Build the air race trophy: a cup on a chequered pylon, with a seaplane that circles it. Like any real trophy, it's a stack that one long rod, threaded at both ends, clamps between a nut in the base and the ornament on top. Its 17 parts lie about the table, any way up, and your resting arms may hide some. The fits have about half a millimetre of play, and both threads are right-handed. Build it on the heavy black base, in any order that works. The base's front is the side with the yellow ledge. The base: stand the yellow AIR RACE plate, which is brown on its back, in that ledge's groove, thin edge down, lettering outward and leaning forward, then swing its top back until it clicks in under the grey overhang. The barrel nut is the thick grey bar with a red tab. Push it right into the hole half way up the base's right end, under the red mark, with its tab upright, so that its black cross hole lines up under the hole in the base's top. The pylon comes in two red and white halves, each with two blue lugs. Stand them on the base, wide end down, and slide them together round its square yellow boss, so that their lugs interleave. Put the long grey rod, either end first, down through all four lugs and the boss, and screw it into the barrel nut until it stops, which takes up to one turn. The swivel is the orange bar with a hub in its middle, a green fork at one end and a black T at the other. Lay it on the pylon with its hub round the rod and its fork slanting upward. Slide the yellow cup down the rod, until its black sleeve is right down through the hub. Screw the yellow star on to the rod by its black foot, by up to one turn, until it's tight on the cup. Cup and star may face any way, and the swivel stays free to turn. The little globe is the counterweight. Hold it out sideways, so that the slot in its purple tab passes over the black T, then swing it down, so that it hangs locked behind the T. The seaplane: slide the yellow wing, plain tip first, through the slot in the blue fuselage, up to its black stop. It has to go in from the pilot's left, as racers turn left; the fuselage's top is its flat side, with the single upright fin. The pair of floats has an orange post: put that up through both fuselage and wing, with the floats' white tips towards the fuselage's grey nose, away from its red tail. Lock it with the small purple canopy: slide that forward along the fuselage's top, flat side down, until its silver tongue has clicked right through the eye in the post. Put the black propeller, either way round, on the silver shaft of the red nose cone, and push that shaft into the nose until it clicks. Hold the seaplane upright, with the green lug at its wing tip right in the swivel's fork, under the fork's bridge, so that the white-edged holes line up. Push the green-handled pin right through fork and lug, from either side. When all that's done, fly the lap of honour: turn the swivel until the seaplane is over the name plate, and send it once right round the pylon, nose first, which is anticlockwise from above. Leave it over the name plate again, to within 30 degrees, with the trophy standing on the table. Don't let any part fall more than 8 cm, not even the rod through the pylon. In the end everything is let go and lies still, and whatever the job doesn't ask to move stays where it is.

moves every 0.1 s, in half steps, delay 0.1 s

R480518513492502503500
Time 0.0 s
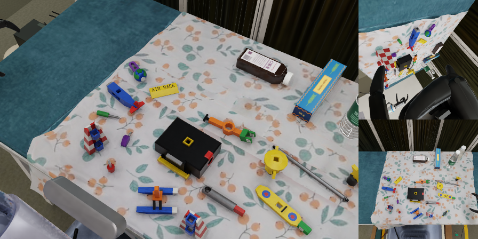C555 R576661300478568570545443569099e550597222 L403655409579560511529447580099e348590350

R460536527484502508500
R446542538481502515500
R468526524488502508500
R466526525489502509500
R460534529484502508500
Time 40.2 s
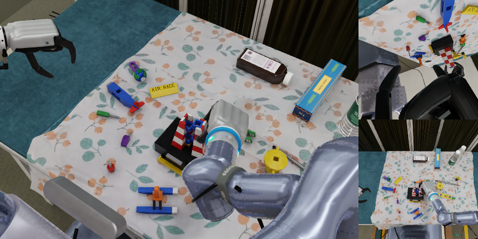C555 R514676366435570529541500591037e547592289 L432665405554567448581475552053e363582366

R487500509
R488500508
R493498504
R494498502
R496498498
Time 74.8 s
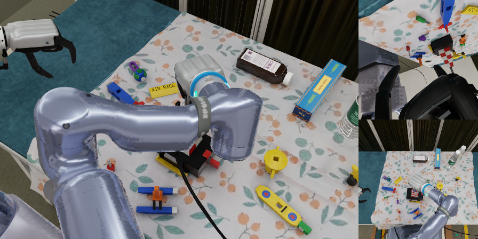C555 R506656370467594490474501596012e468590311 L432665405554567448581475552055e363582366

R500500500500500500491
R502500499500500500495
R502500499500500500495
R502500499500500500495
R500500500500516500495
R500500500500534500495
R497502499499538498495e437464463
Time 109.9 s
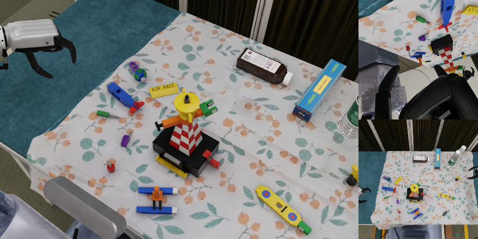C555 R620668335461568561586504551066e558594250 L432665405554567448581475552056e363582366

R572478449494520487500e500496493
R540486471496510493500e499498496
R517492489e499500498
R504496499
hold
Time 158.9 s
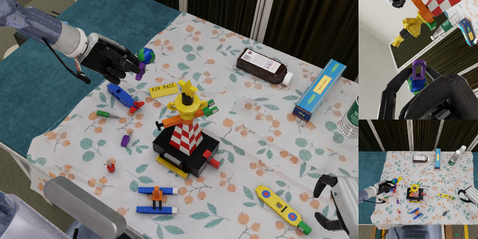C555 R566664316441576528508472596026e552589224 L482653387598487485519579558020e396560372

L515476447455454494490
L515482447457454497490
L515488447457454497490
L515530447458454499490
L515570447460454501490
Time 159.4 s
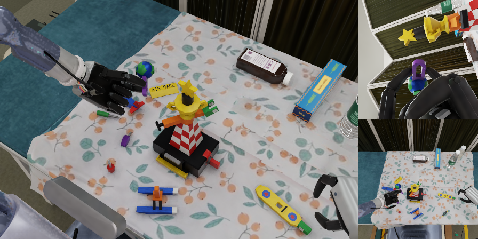C555 R566664316441576528508472596026e552589224 L486652374594487532504596526020e407556369

L513596441459454503490
L515598444461454502490
L511556466477474501490
L504516492493492500490
L504496509
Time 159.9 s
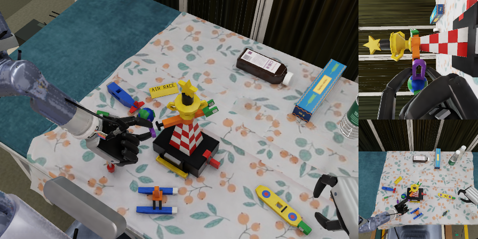C555 R566664316441576528508472596026e552589224 L487670363581502559498600500020e420569374

L503496505
L503496505
L504496502
L502496503
L501498502
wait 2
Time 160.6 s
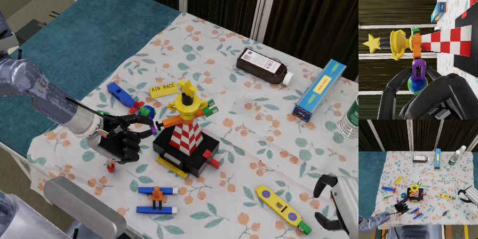C555 R566664316441576528508472596026e552589224 L488670364581501559498600500020e419569374

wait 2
L503498498493502500490
L507498496483502499490
L508496502487502499490
L508498504
L511500505
L513500506
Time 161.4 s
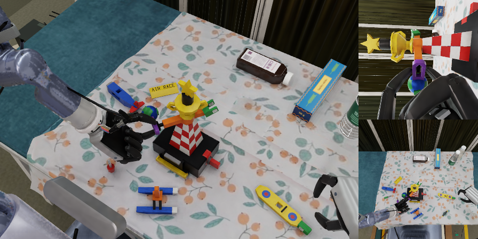C555 R566664316441576528508472596026e552589224 L490669364581505558499600493020e418568374

L509502503
L508502502
L511502502
L509502503
L503502501
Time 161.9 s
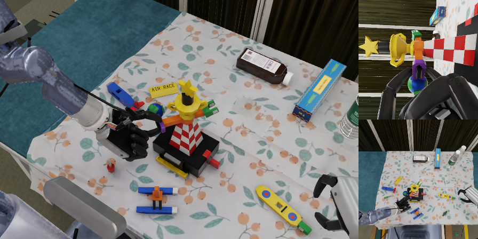C555 R566664316441576528508472596026e552589224 L493669365582505558499600493020e418568374

hold
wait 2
L499502503485500496490
L499502503469500489490
L497500509465500487490
L497500509464500486490
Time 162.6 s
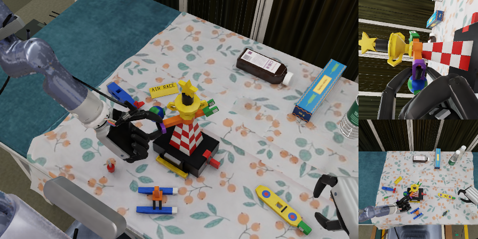C555 R566664316441576528508472596026e552589224 L493669364582510556504597476020e410573377

L497502509464500486490
L497502507462500487490
L497502507463500488490
L498504508462500487490
L498502504461500485490
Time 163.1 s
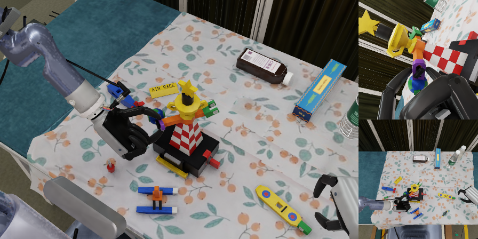C555 R566664316441576528508472596026e552589224 L492670366585517550514583447020e398587379

L499502503461498485490
L501504502462498487490
L501502497459500486490
L502500499461500485490
L502500499462500487490
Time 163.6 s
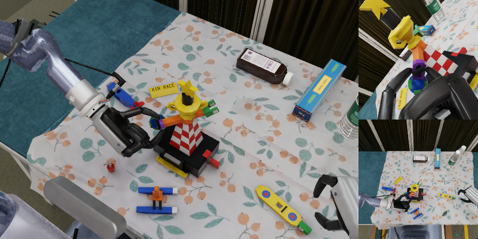C555 R566664316441576528508472596026e552589224 L492670366587523543523559423020e398605377

L502500499462500487490
L502500499464498486490
L502498499477498491490
L502496499492500496490
L500496500
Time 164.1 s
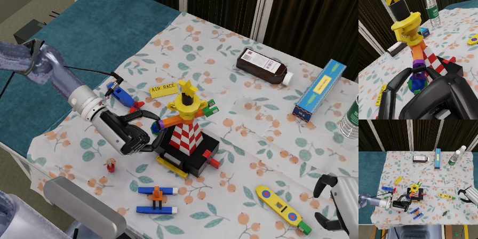C555 R566664316441576528508472596026e552589224 L492671366589525538527539412020e403619372

L502496499
L502496499
L502496499
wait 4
R498504497498508526500 L500500500499500498526
R497508495498514552500 L500500500499500498526
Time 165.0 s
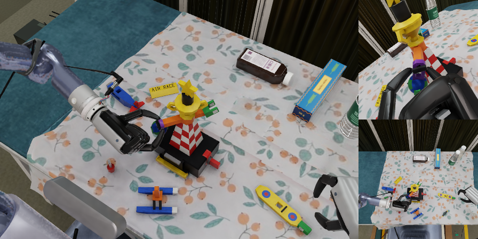C555 R565664316436571529513473595026e553590225 L492671366589525538527538412020e403618372

R497514495498516559500 L487496494500500500519
R492514498500516560500 L472496487501500502506
R491514497500516560540 L462498490
R492514496498516559540 L461498488
R492514496498518559536 L462488504520498487500
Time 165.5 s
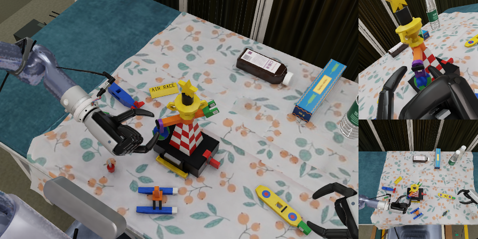C555 R564667315413528541540490591059e554597230 L487668363589524538528538412034e396616373

R492514496498518559519 L465478519540494471500
R491516497498518559511 L464478529547492466500
R491514497498518559500 L465476526548494468500
R489514495500518560500 L466476528551494468500
R491514494500520560500e494534516 L466476528552494470500
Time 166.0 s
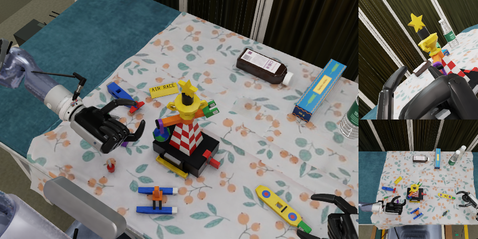C555 R563670313420480557554518582076e553606233 L479660368588477541546560434034e385616371

R489516495498520559500e493530512 L466476528552494473500
R491514497498520559500 L466476528553494474500
R491512497498520559500 L466474528554494476500
R490514492498522559500 L466476528555494478500
R487514494500522560500 L466480528556494479500
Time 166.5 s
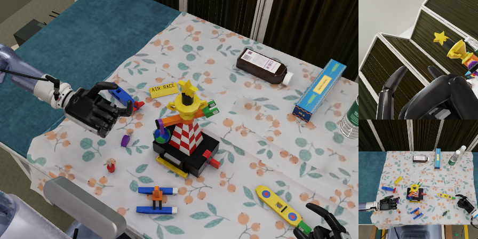C555 R561673312454445570550549571076e551612234 L471652374576439523565570470034e378616368

R483516497500522560500 L466484528556496479500
R478514503498524559500 L465494531558496483500
R474514505497524560500 L466500528557496484500
R474514505498524562500 L466504525556496487500
R476514504498524559500 L468504524557496488500
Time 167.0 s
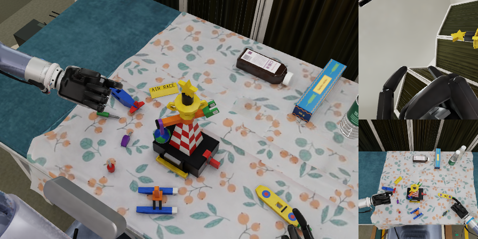C555 R556677313504434575531572562076e549614232 L463649381563424486577563509034e374616366

R473514506498524562500e501500502 L466502525558496490500
R471514507498526562500e502498503 L464504529559496492500
R471512507498526559500 L464504529560496493500
R473510506498526559500 L466502528560496496500
R485508503497514536500 L479502519533496499500
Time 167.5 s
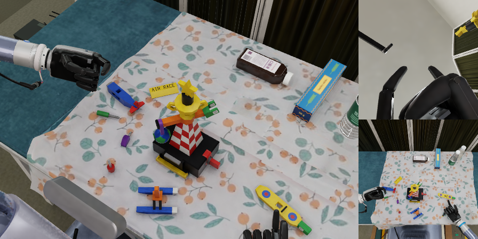C555 R549680315553451569502582557076e549615231 L455649386557438447582541540034e371615365

R496504501499504510500 L491504508507498500500
R503502498 L496506498
L499504498
L499504498
L497504499
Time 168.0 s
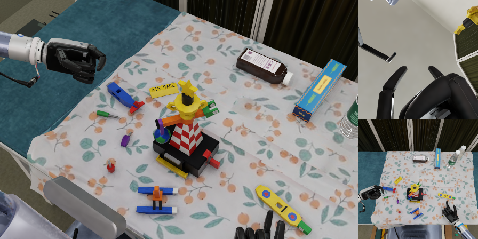C555 R549680315556453568499582557076e549615231 L454649388558439445581540542034e369614364

L497504499
hold
hold
hold
R489504505499512527500 L487500509526500502500
R478510507498522552500 L475500517552498502500
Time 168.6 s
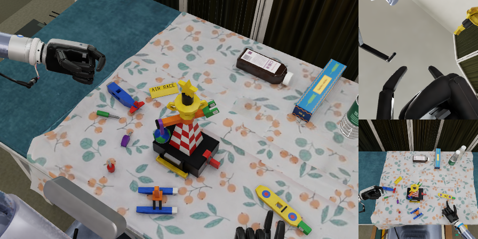C555 R548681315562458566495582557076e549615230 L453649387557443441582537544034e368614363

R471510510500526560500 L467504529562496502500
R475510509498528559500 L466512528562496502500
R475510509498528559500 L468520528561496505500
R474512508498528559500 L467524527559496506500
R474512508498528559500 L467526527560496508500
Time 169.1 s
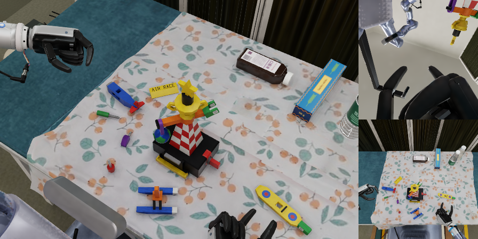C555 R541683317588500548468573561076e548616229 L445653393559486421581509559034e360612358

R475510509500528560500 L467526527560496510500
R470510513498530559500 L467526527559496513500
R465510516498530559500 L466526525560496515500
R458510521500530560500 L466526525559496516500
R457508522500530558500 L468528524557496517500
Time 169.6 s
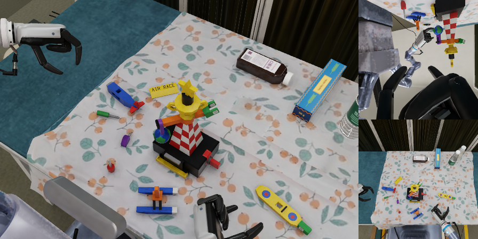C555 R534687320585548523452551571076e546618230 L437660400559537428580485558034e353613348

R453508524500530558500 L469528526557494520500
R453508524500530558500 L468528524558494522500
R456508524500530558500 L478516514532496512500
R455508526500532558500 L492504506507498503500
R456508524500532558500
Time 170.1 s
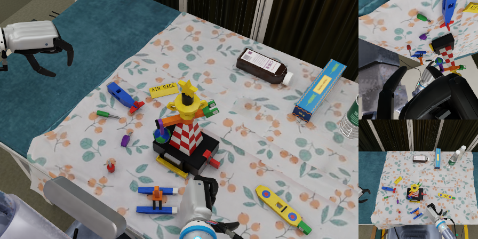C555 R522690325553585502454527584076e544625233 L432665404554566448581475552034e349616339

R455508526500532558500e478530503
R456508524499532556500e473532499
R453508524501534559500
R455508523500534558500
R457510522499532556500
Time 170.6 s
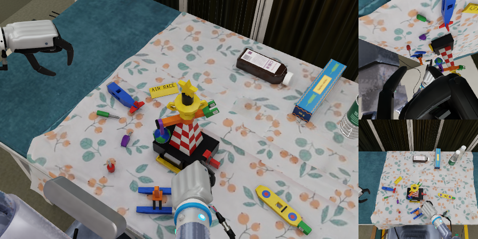C555 R511692330503600493472507596076e537632234 L432665404554566448581475552034e349616339

R458512523499534556500
R460512522499534556500e453534491
R457510522501534555500e449536488
R457510522500536558500
R476506514499522532500
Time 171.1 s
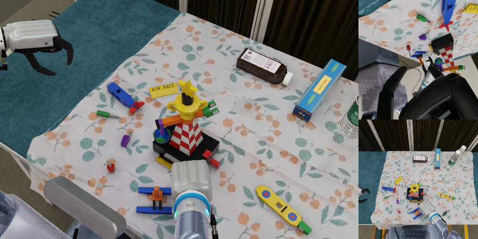C555 R499696335453588499501501600076e529639234 L432665404554566448581475552034e349616339

R494500506501506509500
R502498503
hold
hold
hold
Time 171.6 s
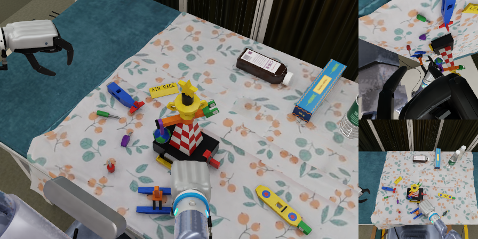C555 R499696336450586501503501600076e526641233 L432665404554566448581475552034e349616339

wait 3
R493512500
R486522500
R484520498
R487514502
R489514502
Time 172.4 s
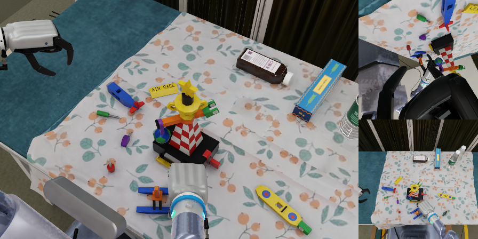C555 R497699336450587501503501600076e524642233 L432665404554566448581475552034e349616339

R488514501
R490514499e502502506
R490512499e506500508
R492510498
R493510500
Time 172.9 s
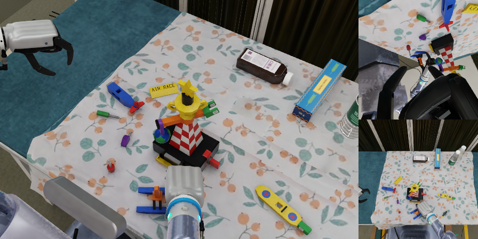C555 R495703336450586501504501600076e523643234 L432665404554566448581475552034e349616339

R493506500
R496504501
R496500501500500500460e511498509
R497500499500500500460e513496508
R500500500501498497460
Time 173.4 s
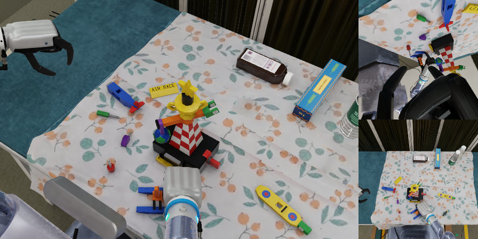C555 R494703336449586501504501600061e523643234 L432665404554566448581475552034e349616339

R499500498499500498460
R499500498500502500460
R500500500500500500460
hold
hold
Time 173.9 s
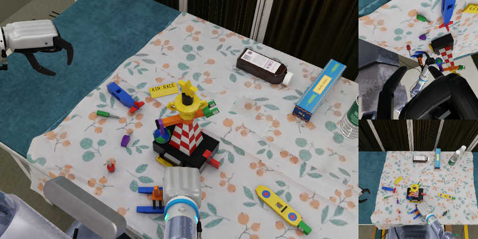C555 R494703336450587501503501600061e524642235 L432665404554566448581475552035e349616339

hold
hold
R500478500
R500454500
R511450498497482499490
R524462493493466500490
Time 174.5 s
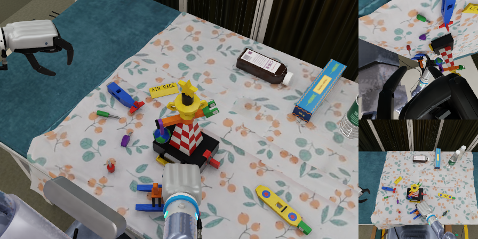C555 R494697335449586498499502600061e531636238 L432665404554566448581475552035e349616339

R540478492493452497490
R539484493494444499490
R545492492496440498490
R541492489499440498490
R538492489501440502490
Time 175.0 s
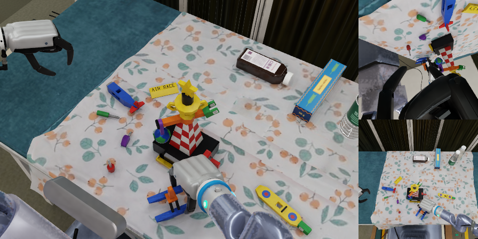C555 R505695333458586471454507588061e554610254 L432665404554566448581475552035e349616339

R537492487502440503490
R537494487506438506490e488460594
R535498484507438507490e476498590
R518518491503460508490
R502544492502480506490
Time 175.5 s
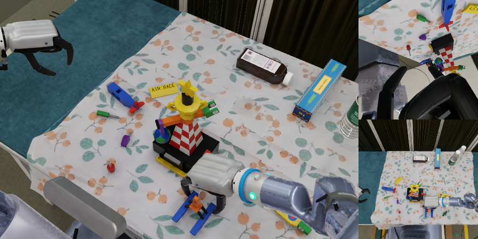C555 R515695330472586458419502558061e554599273 L432665404554566448581475552035e349616339

R493534493501492504490
R494512494
R496500498
hold
hold
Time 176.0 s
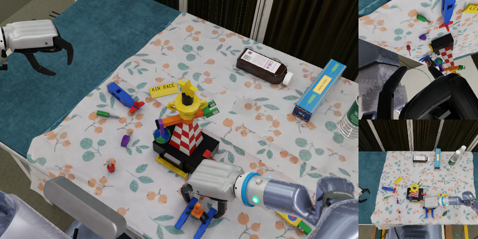C555 R514700329472586457417501555061e552606276 L432665404554566448581475552035e349616339

hold
R498504501
R498510501498502501490
R501514502
R500510500
R500508500
R499506498
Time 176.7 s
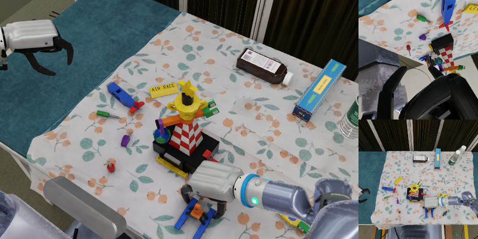C555 R514702330472586457417501556061e551608277 L432665404554566448581475552035e349616339

R501506497
R501506497
R502506499
R500506500
hold
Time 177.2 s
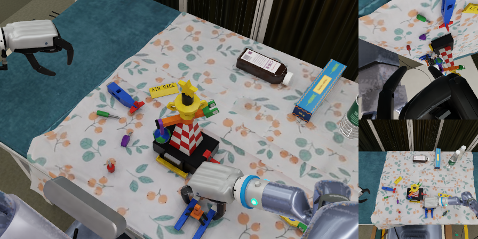C555 R514703330471586457417501556061e550609277 L432665404554566448581475552035e349616339

hold
R500500500
hold
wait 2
R500500500500500500528 L541520511508502509500
R500500500500500500528 L580542523517506518500
